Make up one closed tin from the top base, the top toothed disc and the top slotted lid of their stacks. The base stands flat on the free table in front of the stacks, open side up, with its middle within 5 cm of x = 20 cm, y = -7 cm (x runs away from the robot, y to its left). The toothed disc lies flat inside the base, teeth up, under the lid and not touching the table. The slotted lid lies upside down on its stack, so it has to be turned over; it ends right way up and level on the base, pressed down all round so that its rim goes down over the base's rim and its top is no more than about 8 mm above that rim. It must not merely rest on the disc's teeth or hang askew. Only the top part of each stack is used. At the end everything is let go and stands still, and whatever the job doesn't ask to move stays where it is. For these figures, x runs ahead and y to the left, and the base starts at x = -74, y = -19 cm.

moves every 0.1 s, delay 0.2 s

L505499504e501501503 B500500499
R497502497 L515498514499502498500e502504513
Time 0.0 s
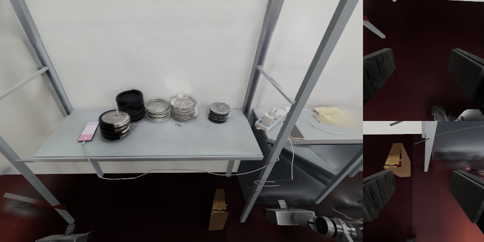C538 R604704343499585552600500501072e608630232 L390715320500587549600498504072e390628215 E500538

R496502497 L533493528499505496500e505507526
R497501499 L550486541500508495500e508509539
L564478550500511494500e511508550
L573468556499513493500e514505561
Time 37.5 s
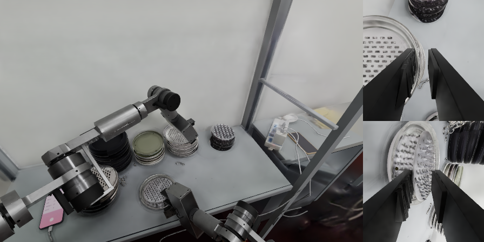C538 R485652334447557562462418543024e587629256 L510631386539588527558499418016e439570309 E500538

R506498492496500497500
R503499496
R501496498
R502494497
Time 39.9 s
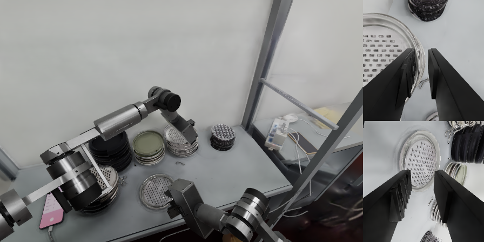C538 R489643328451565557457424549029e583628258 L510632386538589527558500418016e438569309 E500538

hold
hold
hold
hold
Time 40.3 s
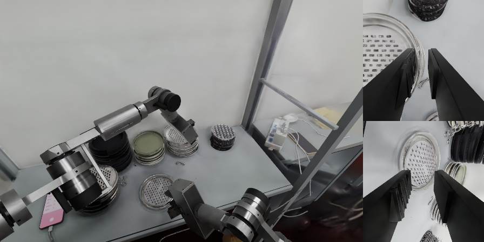C538 R490643328451565557457424549029e583628258 L510632386538589527558500418016e439569309 E500538

hold
L500501502
L500503504
L500502503500500500495
L501500500500500500495
L500499500500500500493
L500500500500500500494
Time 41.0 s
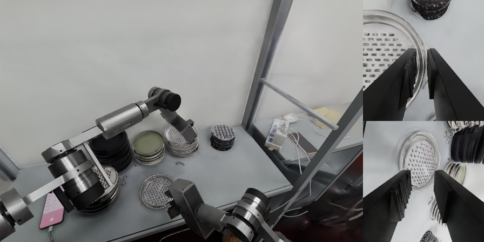C538 R490643328451565557457424549029e583628258 L509633387537589527558500418012e440567308 E500538

L500501500500500500495
L500500500500500500495
hold
hold
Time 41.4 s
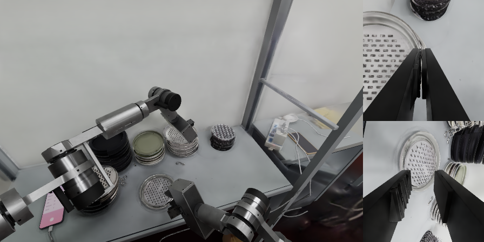C538 R490643328451565557457424549029e583628258 L509633387538589527557501418002e440567308 E500538

hold
L500500500500500500505
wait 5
L500494499
L500486498
L501478488
L502472478
L502472473
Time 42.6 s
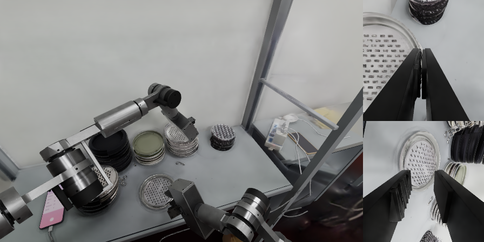C538 R490643328451565557457424549029e583628258 L511627386539588527558499418002e438567309 E500538

L503471473
L502484485
L500496497
hold
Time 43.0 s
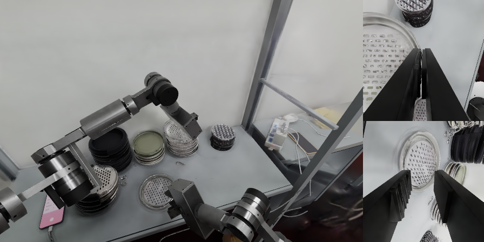C538 R490643328451565557457424549029e583628258 L512616375539588527558500418002e431572312 E500538

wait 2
R505497501497500502500 L498501498504501501500
R510493501495501505500 L496502496507503502500
R512492503494501506500 L495505495507504502500
R511493502494501506500 L495504495508504502500
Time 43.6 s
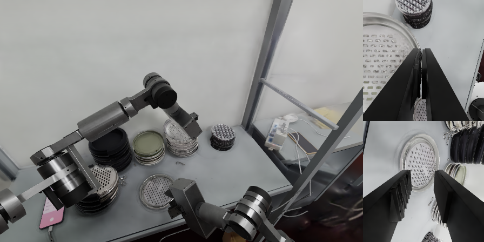C538 R490641328449566555459425551029e584628258 L511615374539587530556503417002e429574312 E500538

R508494502496501504500 L496503497506503502500
R508495501496501504505 L496504497505503502500
R510492502495501506505 L496503496507503502500
R512492503495501506500 L496504495507504502500
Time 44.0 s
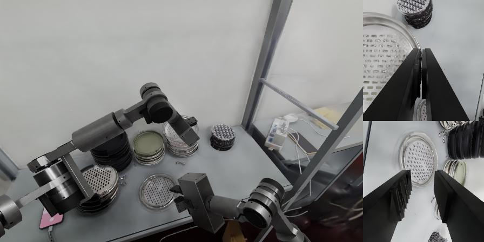C538 R494639329444566551465426558031e587628259 L510616373538585537552513415002e424579311 E500538

R512492503495501506500 L495504495507504502500
R508495501496501505500 L496503497505502501500
R508495502496501504500 L497503496506503501500
R510493502495501505500 L496503495507504502500
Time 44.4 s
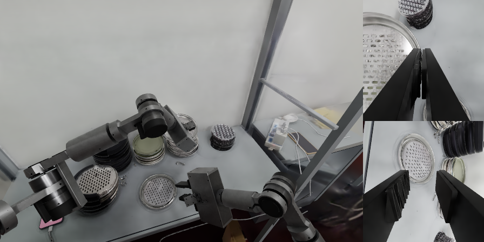C538 R499635330439564547474428564034e591629259 L508618371538582544547524415002e420585310 E500538

R512491503494501506500 L495505495507504502500
R512492502494501506500 L495504496508504502500
R508495502496501505500 L496503496506502502500
R508495501496501505505 L496503496506502502500
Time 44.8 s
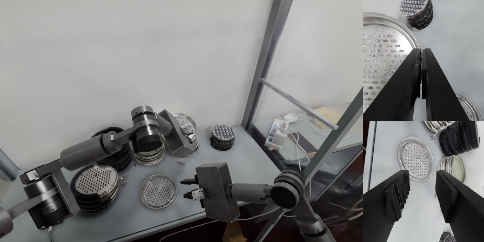C538 R503632330435563543479431569034e593629259 L506618369538578550542533416002e416588309 E500538

R510492502495501506505 L496503495507504502500
R511491503494501506500 L495504494508504502500
R510492503494501506500 L495504495508504502500
R510491504493501508500 L494505494509505503500
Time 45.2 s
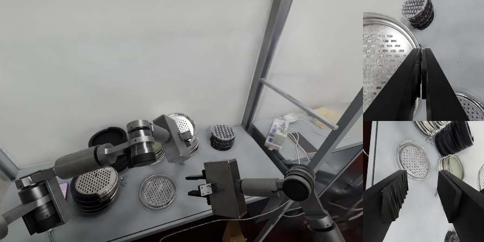C538 R507629331430560539485434574038e596629259 L505619367539573556537543418002e412592308 E500538

R509491504492502508500 L494504494510505503500
R509491505492502508500 L494505493510505503500
R505494503495501505500 L495504495507504502500
R505494504495501506500 L495504495508504502500
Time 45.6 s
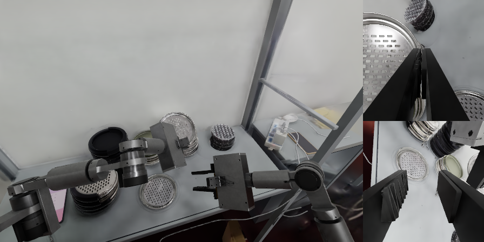C538 R511625332424555535494441581038e597628260 L503620365540566563530556423002e406596306 E500538

R506490505492501509500 L494504493511505503500
R507491506492502508500 L494506492510505503500
R504490506492502509500 L493506492511506503500
R503489507491501511500 L492505492513507504500
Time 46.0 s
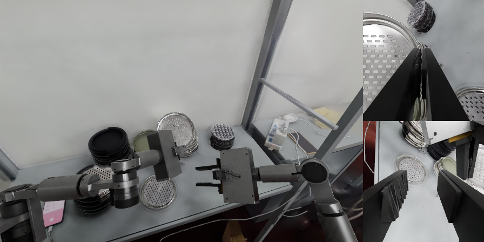C538 R513621334419550531501449586038e597628261 L501621362543558569523567430002e400600303 E500538

R503492506492501508500 L493506493510505503500
R502492506492501508505 L493505493510505503500
R501489508491502511505 L492505491513506504500
R501492507493502508500 L493506493510505503500
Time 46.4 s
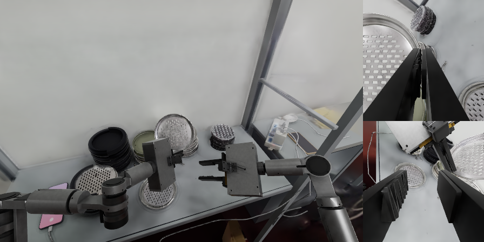C538 R515617337413541526509462592042e596628262 L498623359548546575514581442002e392603299 E500538

R500492506493501507500 L494506493509505502500
R499491507491501509500 L494504492511506503500
R499492507492501509500 L493506493510505503500
R498493506493501508500 L494505494509504503500
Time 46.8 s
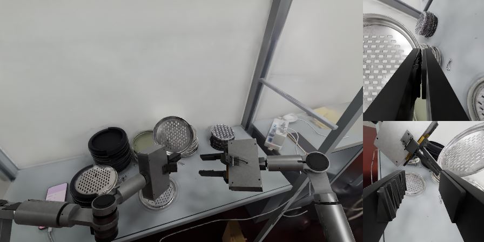C538 R515614339409534524515473595043e595627263 L496624357552536578507589454002e386605296 E500538

R498493506493501507500 L494505494509504503500
R498493506494501507500 L495504494509504502500
R498494505495501506500 L495504495507504502500
R499495504495501505500 L495503495506504502500
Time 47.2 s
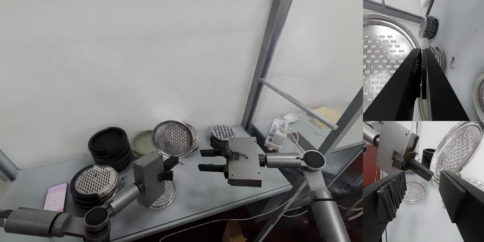C538 R514611342406525522519485597043e592626264 L494625354556526579501595467002e380606293 E500538

R499495504495501505500 L496503496506503502500
R499496504496501505500 L497503496506502502500
R499496504496500504500 L497502497505502501500
R499496503496500504500 L497502497504502501500
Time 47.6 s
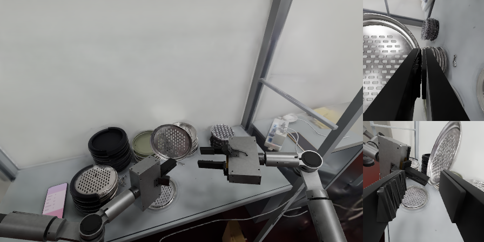C538 R514609343404520521520494598043e590626264 L492626352559520578497597477002e376606291 E500538

R498496503497501504500 L497502497504502502500
R499497502498501503500 L498502497504502501500
R500499501 L498502499
L498502499502501501500
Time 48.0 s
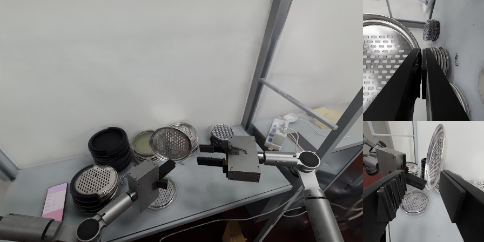C538 R513607345403515521521500598043e589626265 L491626351561516577495599484002e373606290 E500538

L498501498503501501500
L498501498503501501500
L499501498503502501500
L498501499
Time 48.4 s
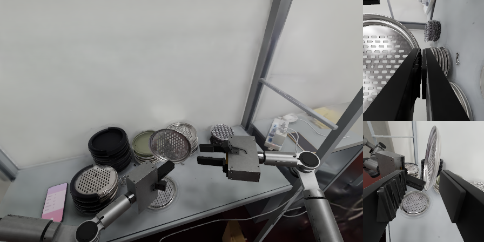C538 R513607345403514521522500598043e589626264 L490627350563513577494599488002e372606290 E500538

L498501499502501501500
L499501498503501501500
L499502498503501500500
L499502498502502500500
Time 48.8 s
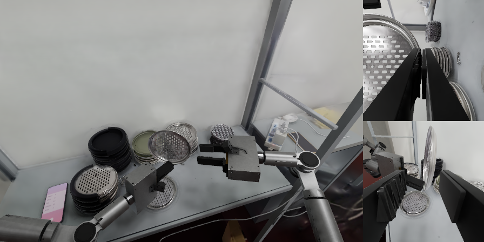C538 R513607345403514521522500598043e589626264 L490627349564511576493599492002e371606290 E500538

L498501498502502501500
L498501498503501501500
L498501498503501501500
L499501499
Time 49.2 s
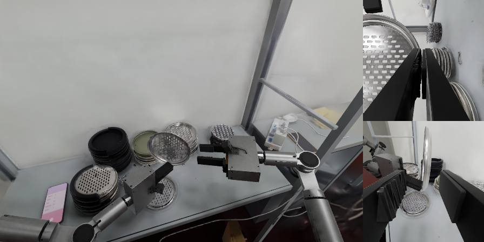C538 R513607345403514521522500598043e589626264 L489627349566509575492600496002e370605289 E500538

hold
hold
hold
hold
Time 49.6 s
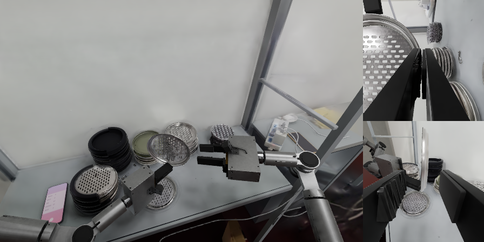C538 R513607345403514521522500598043e588626265 L489628348566508575491600498002e369605289 E500538

R495500501499500500495
R491499503498500500495
R490499503499500500494
R490499502499500500495
R491499502
R493499502
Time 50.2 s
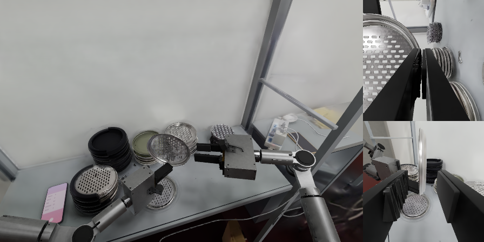C538 R511607346403514522522503597036e587625266 L489628348566508575491600498002e369605289 E500538

R496499501
R496500501500500501495
R495501501500500501495
R495501501
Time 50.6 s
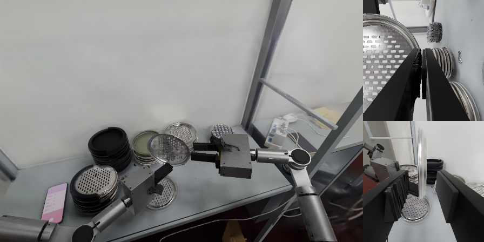C538 R508606347403514522522503597033e585625266 L489628348566508575491600498002e369605289 E500538

R495500501
R495500501
R496500501e504500502
R496500501e505501502
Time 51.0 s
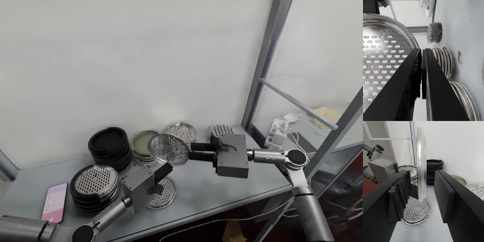C538 R506606347403514522522504597031e584624266 L489628348566508575491600498002e369605289 E500538

R498501500499500499500
R498500500499500500495
R497500501500500500495
R497501501
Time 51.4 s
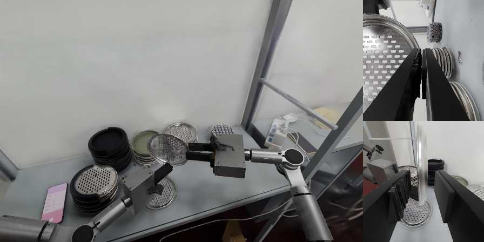C538 R504607348403514521522505597029e585624267 L489628348566508575491600498002e369605289 E500538

R497500500
R497500500
R497500500
R498501501
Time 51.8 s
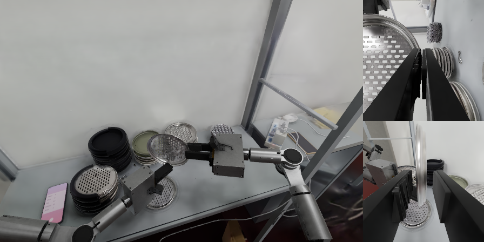C538 R503607348403514522522504597026e585624267 L489628348566508575491600498002e369605289 E500538

R498501501
R497500500
R497500500
R498500500
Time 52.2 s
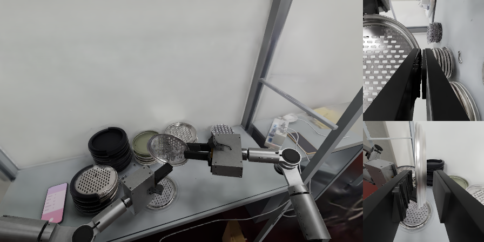C538 R502607348403514522522504597026e584624267 L489628348566508575491600498002e369605289 E500538

R499500500500500500495e505501501
R500500500500500500495e505501501
R500501500500500500491
R500500500500500500491
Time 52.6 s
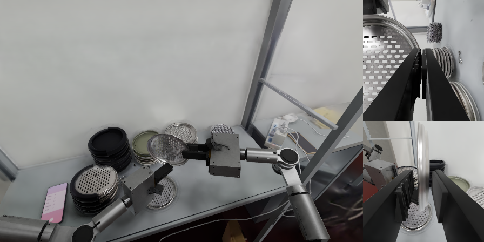C538 R501607348403514521522504597023e584624267 L489628348566508575491600498002e369605289 E500538

R500500500500500500492
R500500500500500500493
R500500500500500500494
R500500500500500500495
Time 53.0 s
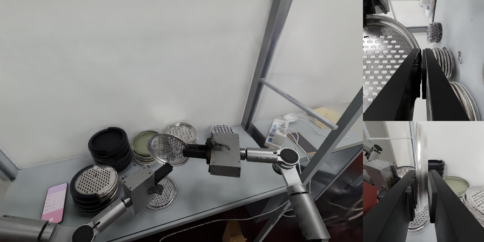C538 R501607348403514522522504597012e585624268 L489628348566508575491600498002e369605289 E500538

R500500500500500500495
R500500500500500500505
hold
hold
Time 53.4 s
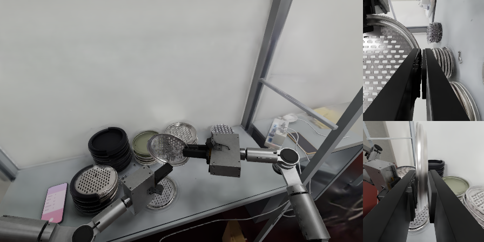C538 R501607348403514522522504597011e585624268 L489628348566508575491600498002e369605289 E500538

hold
L500500500501500500516
L500500500500500500516
L500500500500500500505
hold
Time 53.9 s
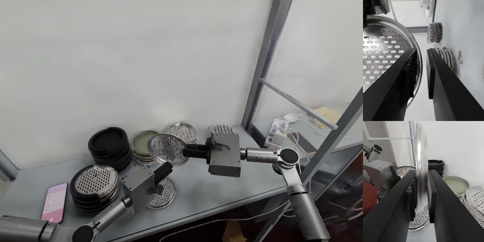C538 R501607348403514522523504597011e585624268 L489628348566507575491600498015e369605289 E500538

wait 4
L497500494499500500500
L494500489498499501500
L493500488498499501500
L493500488497500501500
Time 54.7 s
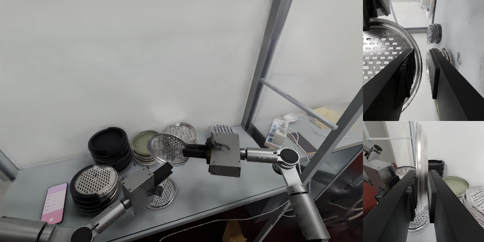C538 R501607348403514522523504597011e585624268 L489628346566508574491600497018e369605289 E500538

L493500489
L490499495496498502495
L487499499493497504495
L487499500492498503500
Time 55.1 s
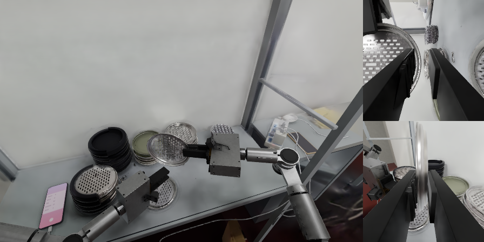C538 R501607348403514522523504597011e585624268 L486628341566513574489599493016e365605287 E500538

L486498501493498503500
L490499501495498502500
R500501500503501498500 L491499501495498502495
R500503499507501496500 L488498501493498504495
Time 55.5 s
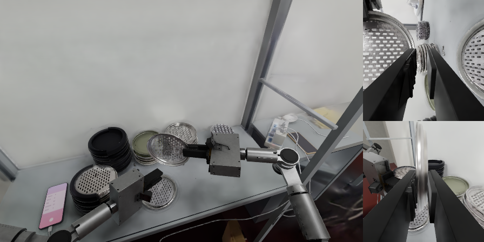C538 R501607348403514522523504597011e585624267 L479628341562525574484597481014e361602287 E500538

R500503499508501495500 L486497502493498504500
R501503499507501495500 L486497502493498503500e493495499
R501502499504500497500e507501501 L491499501495498502500e495500496
R501503499505500496500e508502501 L491499500494498502500
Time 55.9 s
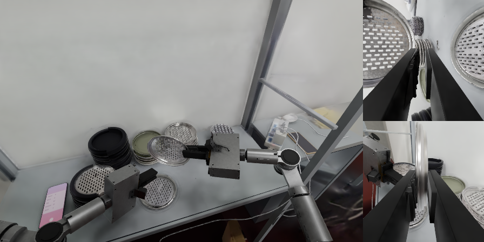C538 R502608348405517524524495597011e586625267 L475628342559535573479594472008e359599289 E500538

R501504499509501493500 L487499501491497504500
R501504499510501493500 L486497502490497505500
R501502499506501496500 L493497501494498503500
R501503499508501495500 L492498500492497503500
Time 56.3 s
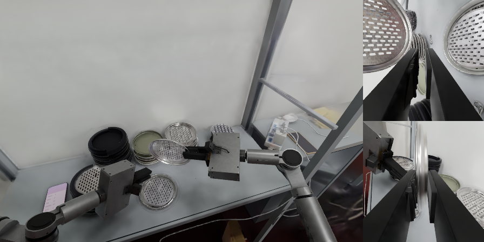C538 R502609348406522527524483596011e588625266 L469628342553546571475589461008e359599288 E500538

R501505498512501492500 L488500500487496506500
R501504498509501494500 L491501499489496502500
R501504498510501493500 L496497499489496502495
R501505498513502490500 L490499501486495506495
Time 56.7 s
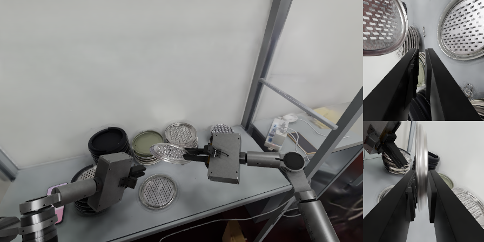C538 R502610347409526532523468592011e590626265 L465626344546558567471581449008e367611281 E500538

R501506498515502489500 L496495502484495505500e523483539
R500507497515501490500 L495495503485495507500e521477543
R499508496515501490500 L495494504486495507500
R497509496515502489500 L497496502485495507500
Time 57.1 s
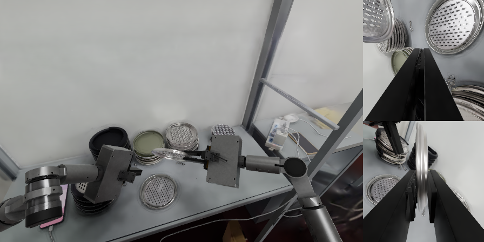C538 R503612347414532540519447583011e592627262 L461627343535576555468565431000e380612287 E500538

R495511495514502490500 L496495503486496507500
R494511494514501490500 L497495502486496506500
R496508496508501494500 L499496502491497504500
R495507496506501496500 L499497502493498503500
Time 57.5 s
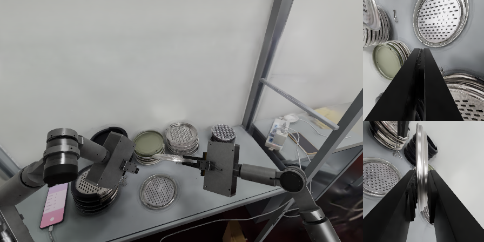C538 R502616346421535550512428568011e594629257 L458627344522590538467543416000e390605299 E500538

R492509495509501494500 L497499500491497504500
R490511494510501493500 L497497501491496504500e518490509
R494507497505500496500 L499498501495498503500
R494506496504500497500 L500499501495499502500
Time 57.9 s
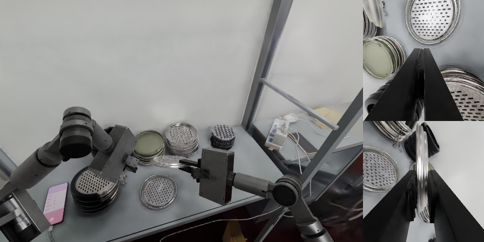C538 R499620344426535557505418556011e594630253 L456626344513596525469528409000e397600304 E500538

R492508496506501496500 L498499500493498503500
R490510494506501495500 L498498501493498503500
R491510495507501495500 L499498501494498503500
R492508495505500496500 L499499501495498502500
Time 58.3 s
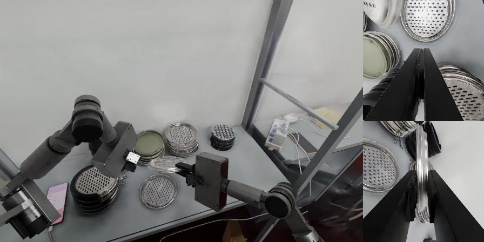C538 R496623342428534561501413550011e592630249 L456626344508598516471518406000e401597306 E500538

R492508495505500496500 L498499500495498502500
R491508496506500496500 L497499500494498503500
R490511495506500496500e500501496 L498499501493498504500
R490510495506501496500 L498498501493498503500
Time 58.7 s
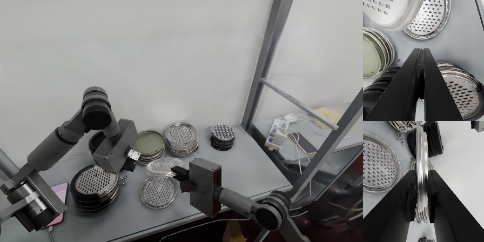C538 R493626341430533564496410543011e591631246 L455625344504599509473510404000e404594308 E500538

R491509495505501496500 L499498500494498502500
R491508495505500496500 L500499500497499502500
R492508496506500496500e499500498
R492508496505501496500e499500498
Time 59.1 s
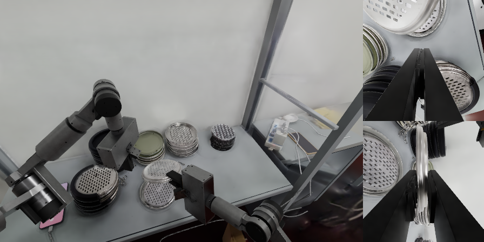C538 R489629339433532567491407535011e589631243 L454625344500600500475500403000e407590310 E500538

R493508496504501496500
R493506496504500497500
R494506497504500498500
R495506497503500498500
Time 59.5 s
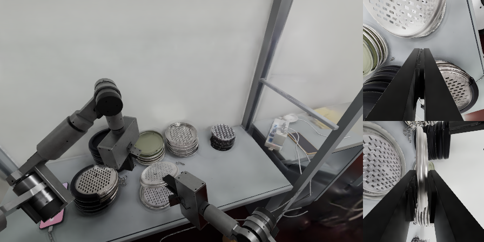C538 R486633338436530570486405528011e588631242 L454625345500600500475500403000e408590310 E500538

R497506498
R498506499501500499500e504501505
R499506499e505501506
R499504500
